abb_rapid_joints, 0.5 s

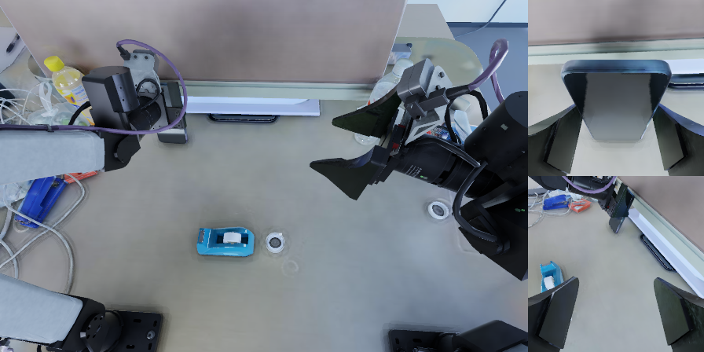R joints 20 68 34 30 -45 -4, 286 -75 233, 41 91 -4, 91 -41 2, 86. L joints -6 100 48 27 -6 0, 471 281 97, 91 2 -41, -1 -100 -5, 77. Camera 56 6 545, 47 5 -88, 6 -100 -2
T_ROB_R: MoveAbsJ [20.4,67.6,34.1,29.9,-44.9,-3.6], vmax, fine, tool0;
T_ROB_R: g_MoveTo 86.5;
T_ROB_L: MoveAbsJ [-6.0,99.5,48.4,27.3,-6.1,0.4], vmax, fine, tool0;
T_ROB_L: g_MoveTo 77.1;

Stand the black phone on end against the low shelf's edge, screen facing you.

T_ROB_R: MoveAbsJ [20.6,68.0,32.6,27.8,-43.9,-4.9], vmax, fine, tool0;
T_ROB_R: g_MoveTo 87.0;
T_ROB_L: MoveAbsJ [-6.1,99.6,49.3,32.2,-5.4,-2.0], vmax, fine, tool0;
T_ROB_L: g_MoveTo 51.8;
